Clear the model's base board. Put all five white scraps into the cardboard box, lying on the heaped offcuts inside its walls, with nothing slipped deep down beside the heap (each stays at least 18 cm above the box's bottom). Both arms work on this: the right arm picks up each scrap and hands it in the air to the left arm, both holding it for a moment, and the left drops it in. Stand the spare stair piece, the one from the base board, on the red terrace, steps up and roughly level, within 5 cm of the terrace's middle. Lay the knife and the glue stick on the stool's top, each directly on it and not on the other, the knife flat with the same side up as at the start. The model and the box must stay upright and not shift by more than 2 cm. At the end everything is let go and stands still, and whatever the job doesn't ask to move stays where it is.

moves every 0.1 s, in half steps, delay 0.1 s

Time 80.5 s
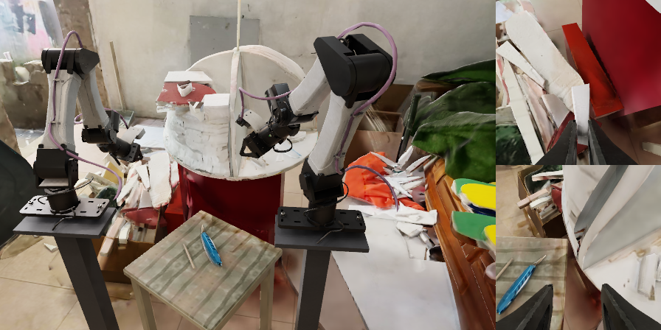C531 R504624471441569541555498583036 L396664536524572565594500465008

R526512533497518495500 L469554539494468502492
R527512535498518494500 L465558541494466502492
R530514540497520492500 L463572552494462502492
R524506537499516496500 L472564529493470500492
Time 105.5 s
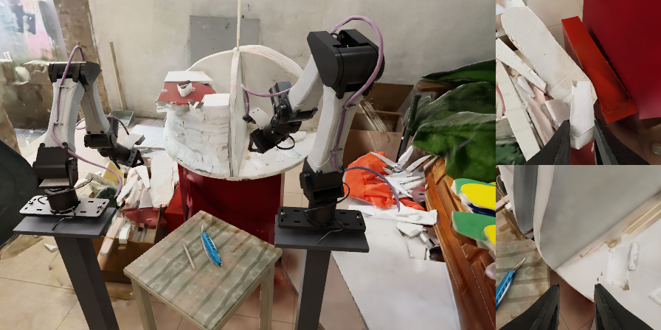C531 R508625479449572548567498574026 L393675544530573562591498459017

R531520534493522490500 L477538568502468503490
R536524541492524489500 L472546583504464502490
R532524529491520491500 L477538558502470503490
R532526529491520491500 L475544552500468503490
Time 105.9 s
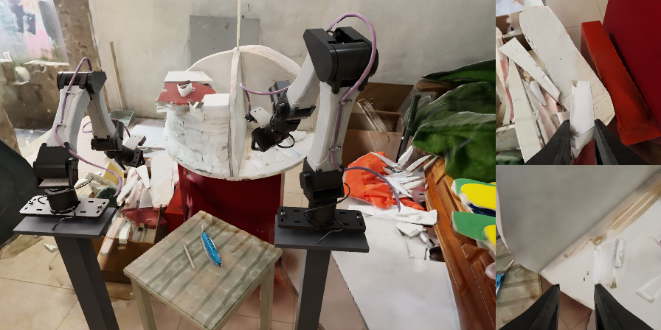C531 R510627483455574550572498569026 L391681554522572566595499470017

R532526531490522490500 L473548556497466502490
R534530538489524488500 L471556574500462503490
R529526531490520490500 L475546552500468503490
R529530528489520491500 L475552544497468502490
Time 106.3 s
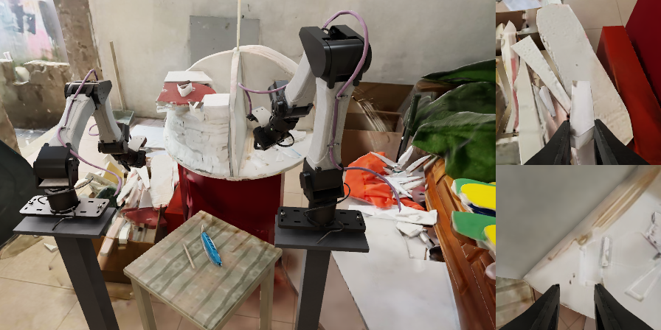C531 R512628488461576552577497564026 L388688564513572569598500482017

R527536532489520491500 L474556547497468502490
R526540538488522489500 L473562563500466503490
R525536529489518491500 L478550542497472502490
R522532524491516494500 L482552530497474502490
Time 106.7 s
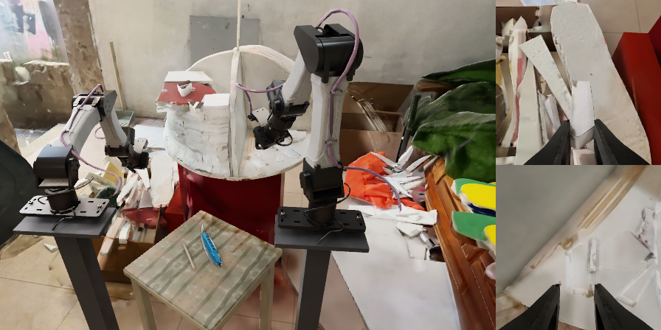C531 R513631493466579551581497558026 L386695573505572570600499493017

R518528519493512493500 L483552524497476502490
R515530519494510495500 L483550529500478503490
R514526517494510495500 L485548520497482502490
R513524515495508496500 L486542515497484502490
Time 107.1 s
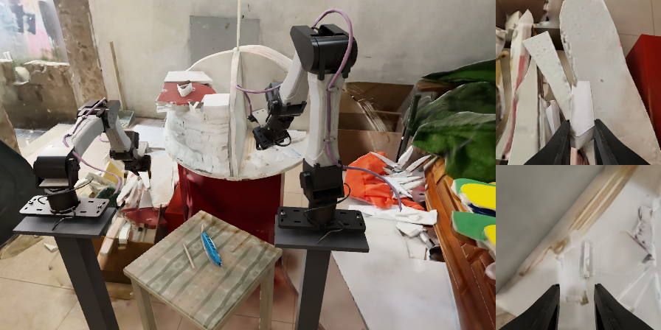C531 R513633495468580551583497556026 L385702577501572569600499500017

R512520514497508495500 L488530514497486502490
R511520512497508495500 L490526510500488503490
R512520511497508495500 L492524506500490503490
R511520512495506496500 L493526505500490503490
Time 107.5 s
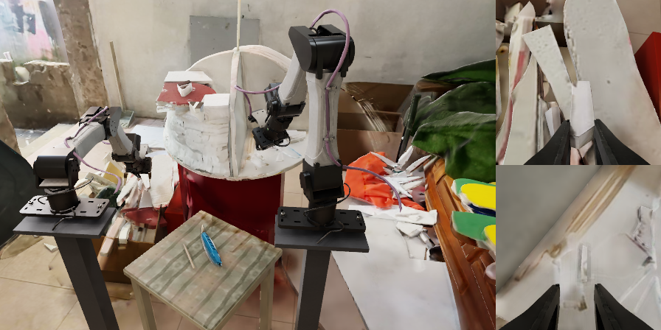C531 R513634497469580551583497555026 L384705579499573568600499503017

R510520510495506496500 L495526503500490503490
R509520509497504495500 L496526505501492504490
R509522506495504496500 L495520503502492503490
R511520505495506496500 L495514503502492503490
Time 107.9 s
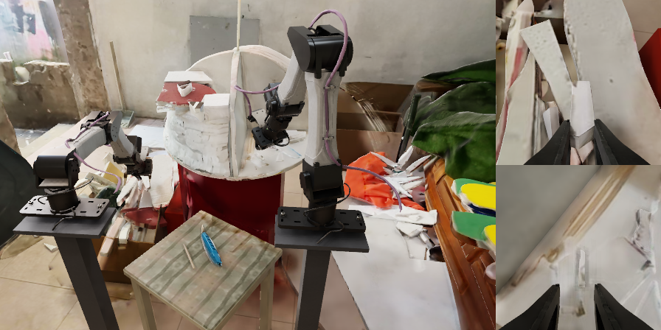C531 R513634498469580551583497555026 L384709580499573568600499503017

R512518504497506495500 L494508502502492503490
R511516502497504495500 L493504505502492503490
R512516504497504495500 L493502505502492503490
R511516502497504495500 L493502505504492502490
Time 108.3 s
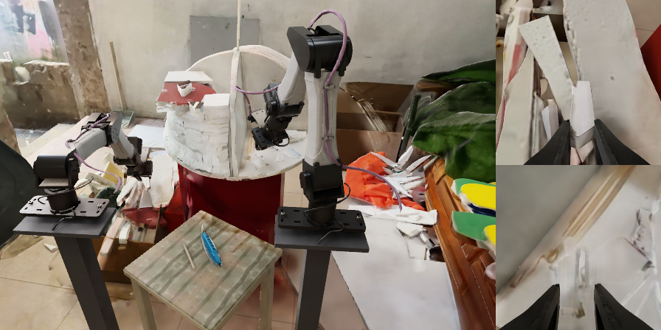C531 R512635498469580551584497555026 L384709579498574568600499504017

R508514501498504497500 L495504503502494503490
R507510500 L496504501
R506504501
R503502500 L498496504
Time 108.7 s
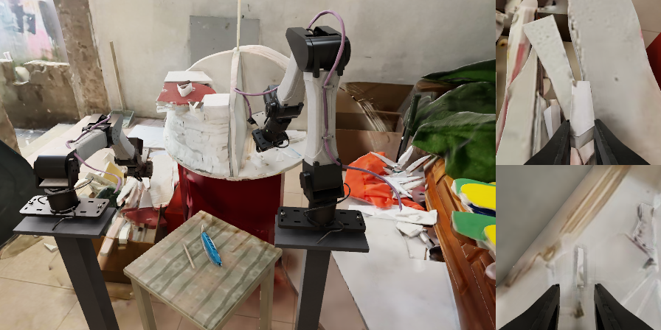C531 R513636498471581551584496554026 L383710579495574567600501506017

L498496504
L501496504
L501496504
L501496504
hold
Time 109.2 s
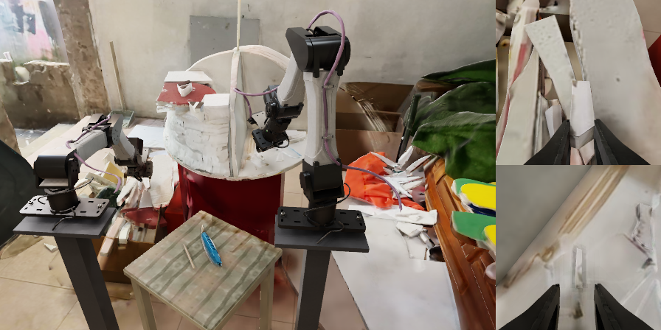C531 R513636498471581551584496554026 L383710580495573568600501507017

hold
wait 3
R502514499
R504524502497502500500
R502532503
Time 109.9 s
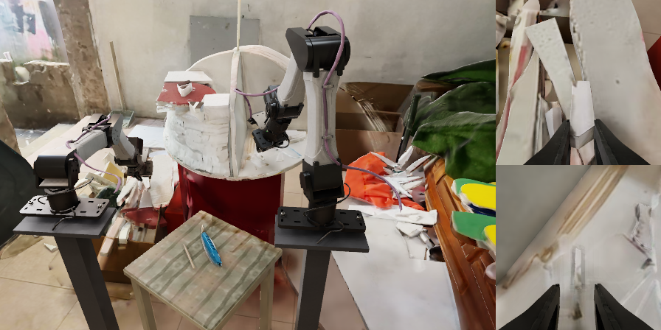C531 R513638499471581551585496553026 L383710580495573568600501507017

R502532503
R499518506
R499512506
R499510506
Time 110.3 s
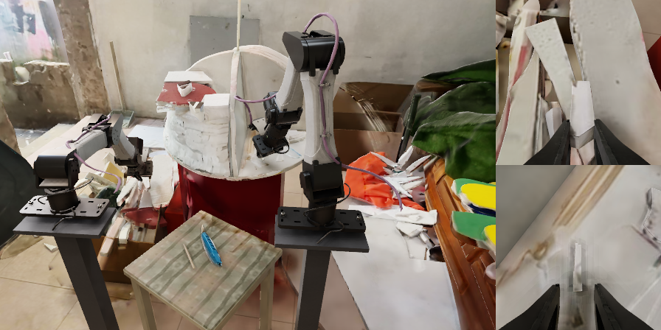C531 R514642499472582550585497553026 L383710580495573568600501507017

R500514503
R498518501
R500518500
R500514500
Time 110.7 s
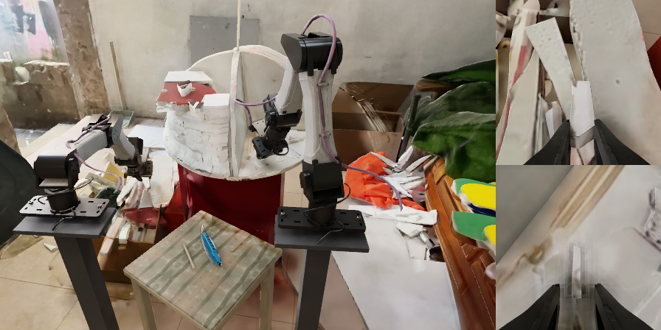C531 R513645500472582550585497553026 L383710580495573568600501507017

R500508500
R499504498
hold
R500504497
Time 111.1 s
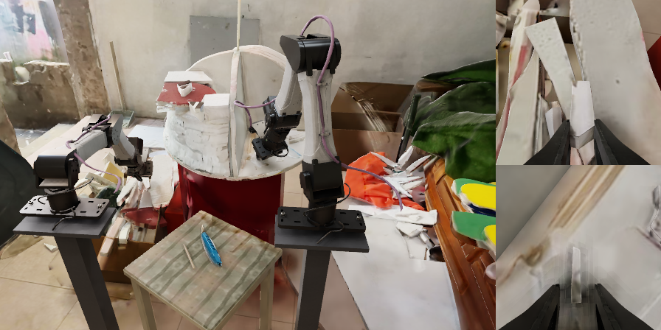C531 R513645500472581551585497553026 L383710580495573568600501507017

R501504494
R501504494
R501504494
R501504494
R500502497
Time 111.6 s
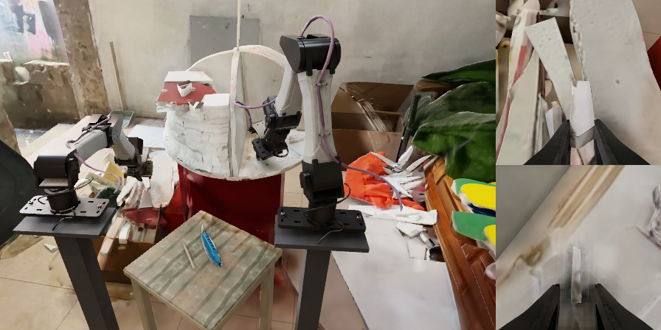C531 R513646500472582550585497553026 L383710580495573568600501507017

hold
hold
hold
R500500500500500500474 L500500500500500500524
R500500500500500500474 L500500500500500500524
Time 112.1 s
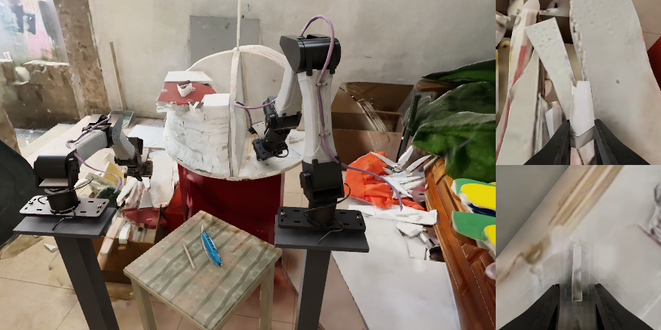C531 R513646500472582550585497553009 L383710580495573568600501507020

R500500500500500500491 L499500498499500498520
R500500500500500500494
R500500500500500500494
R500500500500500500494
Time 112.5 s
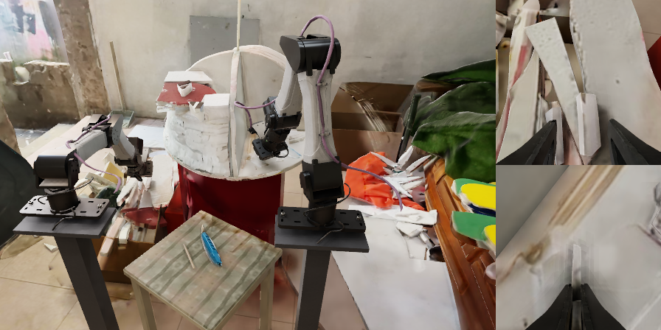C531 R513646500472582550585497553006 L383710580495573568600501507039

R497484507506500501494 L502482489
R496468512510500503494 L501462480
R495460511510500503494 L505438465500506500500
R497454510510500503494 L509392481512512499500
R497450507508500501494 L514356502522518500500
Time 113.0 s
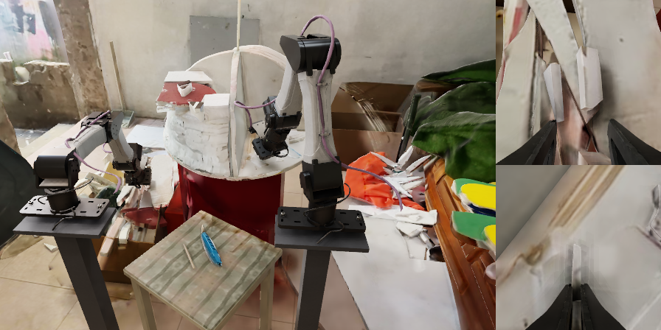C531 R513644500471581552585496553006 L384713566496580560600501505039

R499450496507498503494 L519348509526524499500
R502450486504496502494 L523360498523528498500
R504450478502494503494 L523380481520532498500
R505458482502494503494 L516410484516526499500
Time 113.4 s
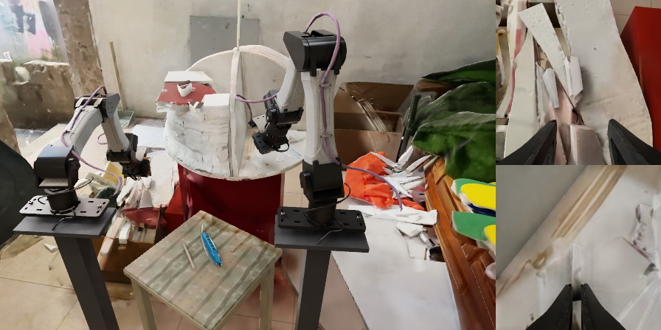C531 R514638500471579554585495552006 L388697561505576564600499493039

R505464472503488505494 L513414481514526500500
R504470461503482505494 L514410475514528500500
R506466449503478508494 L518398463514532500500
R498466462506480508494 L515406482516526499500
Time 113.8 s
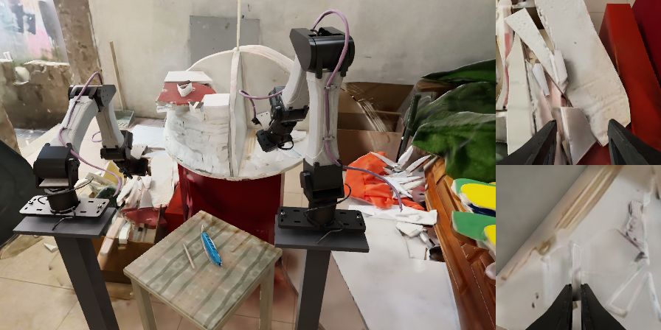C531 R517635495468578553583497556006 L391690552514576563598498481039

R492466464506478508494 L517406483519528499500
R489472459506474508494 L521408473516530499500
R491474452506472508494 L523408452512532499500
R493476461506476508494 L518418470513526498500
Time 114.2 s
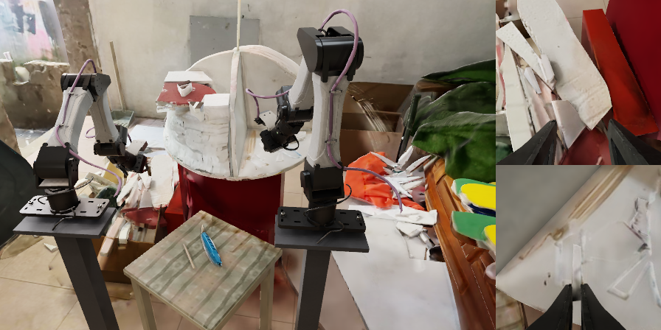C531 R518632489461576552578498562006 L394681545523575562595497468039

R484474463506476508494 L518416473515528497500
R479474459504474509494 L522418465513530498500
R476472451504472509494 L525414446510532498500
R480474460504476509494 L522424462510528498500
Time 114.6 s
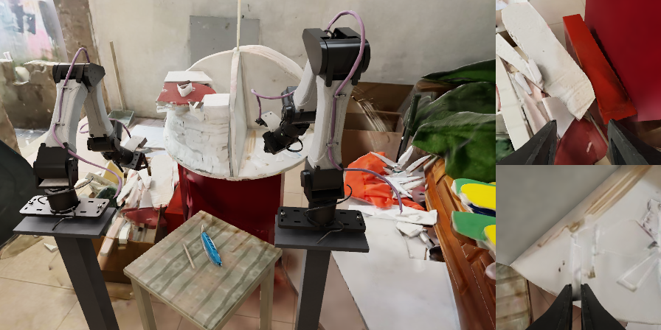C531 R518630485454574550572499569006 L397672538531572561590498457039

R477476460503476508494 L523426460510528498500
R472476456503476508494 L525432448508530497500
R469474449503474508494 L530430431505532497500
R472478456503476508494 L524438447505526497500
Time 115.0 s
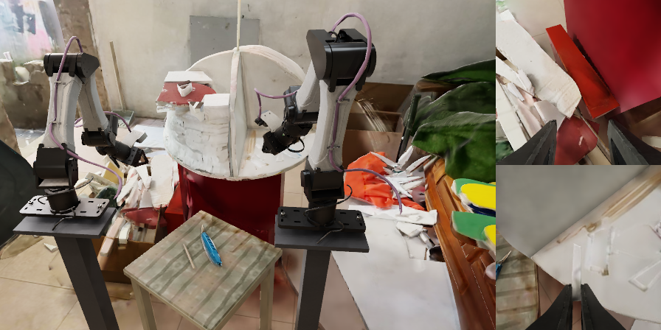C531 R516628480448572547567499574006 L401664531540570559584498445039

R469478459501476509494 L525436448505528497500
R462480453501474509494 L529438441504528495500
R458476447501470509494 L533434425502532496500
R464478455503474508494 L526444440502526496500
